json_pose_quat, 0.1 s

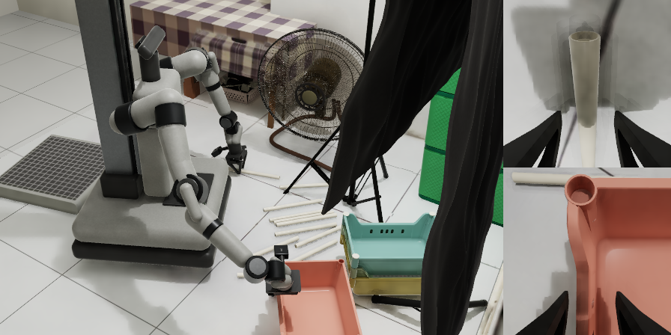R 435 -367 127, -6 48 -87, 99 15 1, 41. L 208 416 18, 20 -4 -98, 19 98 0, 44. Camera 471 -1535 1372, -9 82 -56, 99 11 0
{"right": {"position": [0.435, -0.367, 0.127], "rotation": [0.188, -0.632, -0.733, -0.167], "gripper": 0.041}, "left": {"position": [0.208, 0.416, 0.018], "rotation": [0.102, 0.097, 0.990, -0.010], "gripper": 0.044}}

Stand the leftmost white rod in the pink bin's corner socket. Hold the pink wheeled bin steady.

{"right": {"position": [0.431, -0.363, 0.120], "rotation": [0.194, -0.629, -0.734, -0.165], "gripper": 0.040}, "left": {"position": [0.208, 0.415, 0.013], "rotation": [0.101, 0.096, 0.990, -0.011], "gripper": 0.045}}
